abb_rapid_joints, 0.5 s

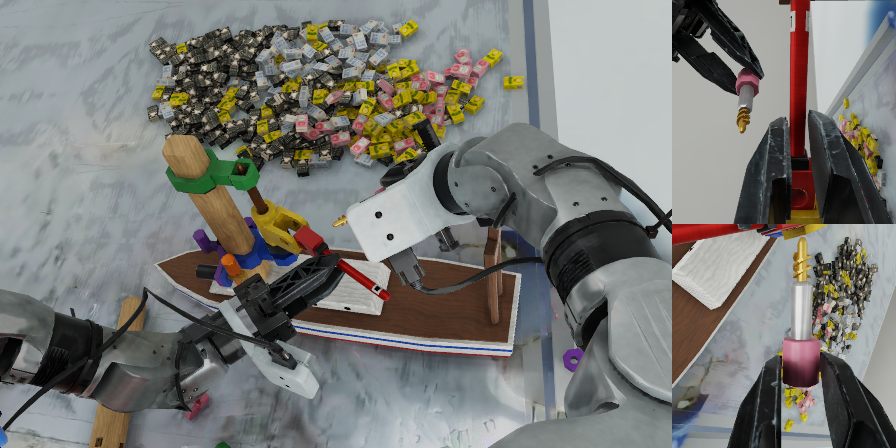R joints -56 -50 50 29 -12 -32 37, 372 -90 207, 40 62 -68, 58 41 71, 19. L joints -66 33 -119 12 3 18 57, 317 -29 164, 64 -77 0, 1 1 -100, 9. Camera 0 -198 717, 53 25 -81, 14 -97 -21
T_ROB_R: MoveAbsJ [-55.9,-49.6,50.2,28.8,-12.5,-31.8,36.6], vmax, fine, tool0;
T_ROB_R: g_MoveTo 18.6;
T_ROB_L: MoveAbsJ [-66.3,32.7,-119.3,12.2,2.5,18.3,56.6], vmax, fine, tool0;
T_ROB_L: g_MoveTo 8.6;

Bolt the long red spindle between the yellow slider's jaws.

T_ROB_R: g_MoveTo 0.0;
T_ROB_L: MoveAbsJ [-66.3,34.6,-119.9,10.6,3.1,18.1,57.5], vmax, fine, tool0;
T_ROB_L: g_MoveTo 0.0;
